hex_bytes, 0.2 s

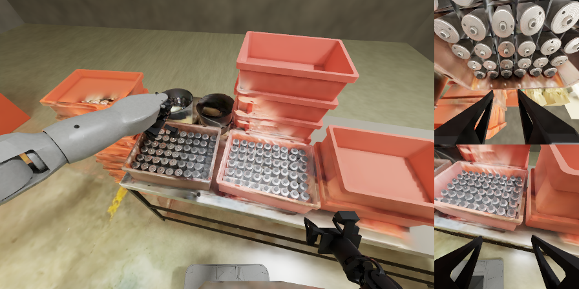R 336 576 124, 2 60 80, 100 -1 -2, 89. L -303 579 504, -46 88 10, -22 -1 -97, 44. Base. Camera 743, 0 80 60, 100 0 0

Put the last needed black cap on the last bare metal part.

80080080080080080001F83084D7CD80380A80080C800800800
